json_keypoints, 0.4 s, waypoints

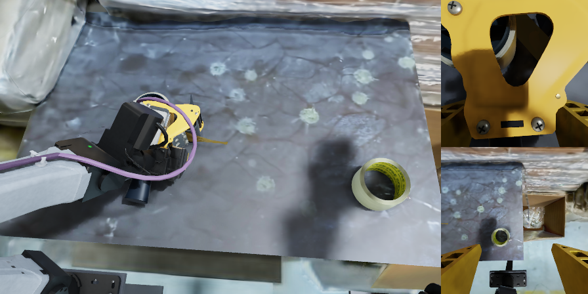R 274 -353 321, 48 -1 -88, -1 -100 1, 93. L 281 179 27, 49 -9 -87, -19 -98 -1, 88. Camera 27 -7 663, 40 8 -92, 7 -100 -5
{"right": {"points": [216.4, -351.9, 426.4, 274.7, -296.9, 320.8, 273.7, -409.9, 321.8]}, "left": {"points": [223.2, 189.0, 131.3, 271.2, 125.7, 26.5, 291.8, 231.7, 27.5]}}

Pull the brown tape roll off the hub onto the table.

{"left": {"points": [223.2, 190.4, 130.9, 274.1, 147.2, 25.8, 287.0, 212.2, 26.2]}}
